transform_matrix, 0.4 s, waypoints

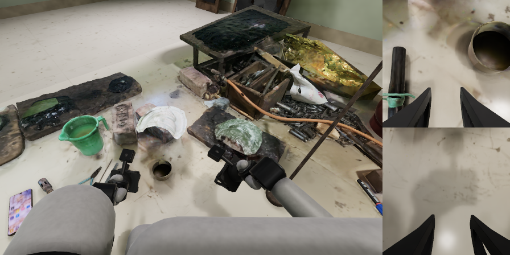R 400 -39 133, 29 41 -86, 81 -58 0, 39. L 432 284 80, 64 -12 -76, -17 -98 0, 31. Base. Camera 62 61 741, 69 1 -72, 1 -100 0
right matrix: 0.503 0.814 0.291 0.400 0.702 -0.581 0.412 -0.039 0.505 -0.003 -0.863 0.133; gripper: 0.039
left matrix: 0.752 -0.173 0.636 0.432 -0.129 -0.985 -0.115 0.284 0.647 0.005 -0.763 0.080; gripper: 0.031
base: 0.000 0.000 0.000

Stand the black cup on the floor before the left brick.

right matrix: 0.503 0.814 0.290 0.399 0.702 -0.580 0.413 -0.039 0.505 -0.004 -0.863 0.133; gripper: 0.040
left matrix: 0.844 -0.175 0.507 0.484 -0.154 -0.985 -0.084 0.145 0.514 -0.007 -0.858 0.084; gripper: 0.032
base: 0.000 0.000 0.002
